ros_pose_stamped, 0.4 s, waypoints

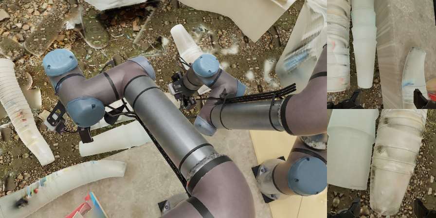R 429 31 95, -1 11 -99, 100 8 0, 87. L 364 412 289, -37 -3 -93, -93 9 37, 87. Camera 157 393 1251, 20 -24 -95, -33 -93 16
right_pose: {position: {x: 0.4292, y: 0.0305, z: 0.0954}, orientation: {x: -0.677, y: -0.734, z: -0.036, w: 0.043}}
right_gripper: {position: 0.0872}
left_pose: {position: {x: 0.3639, y: 0.4122, z: 0.2888}, orientation: {x: 0.663, y: -0.724, z: -0.115, w: 0.150}}
left_gripper: {position: 0.0872}

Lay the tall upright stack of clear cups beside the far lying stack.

right_pose: {position: {x: 0.4301, y: 0.0300, z: 0.0996}, orientation: {x: -0.677, y: -0.734, z: -0.038, w: 0.042}}
right_gripper: {position: 0.0876}
left_pose: {position: {x: 0.3640, y: 0.4122, z: 0.2888}, orientation: {x: 0.663, y: -0.724, z: -0.115, w: 0.150}}
